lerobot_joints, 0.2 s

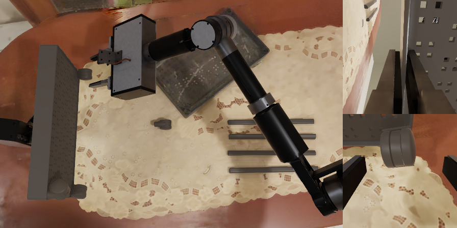R joints 148 -91 -133 -49 79 71 -62, 557 88 140, 0 77 -64, 100 0 -1, 56. L joints -96 -75 109 -83 -108 81 6, 406 148 113, -12 -99 1, 0 1 100, 3. Camera 301 -69 872, 21 -2 -98, -1 -100 1
{"right_j1.pos": 148.4, "right_j2.pos": -91.1, "right_j3.pos": -132.9, "right_j4.pos": -49.3, "right_j5.pos": 78.7, "right_j6.pos": 71.5, "right_j7.pos": -61.7, "right_grip.pos": 69, "left_j1.pos": -95.8, "left_j2.pos": -75.1, "left_j3.pos": 109.0, "left_j4.pos": -82.9, "left_j5.pos": -107.7, "left_j6.pos": 80.8, "left_j7.pos": 6.2, "left_grip.pos": 3}

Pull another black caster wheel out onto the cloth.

{"right_j1.pos": 148.4, "right_j2.pos": -92.4, "right_j3.pos": -133.3, "right_j4.pos": -47.7, "right_j5.pos": 78.4, "right_j6.pos": 70.5, "right_j7.pos": -62.3, "right_grip.pos": 67, "left_j1.pos": -95.8, "left_j2.pos": -75.1, "left_j3.pos": 109.0, "left_j4.pos": -82.9, "left_j5.pos": -107.7, "left_j6.pos": 80.8, "left_j7.pos": 6.2, "left_grip.pos": 0}
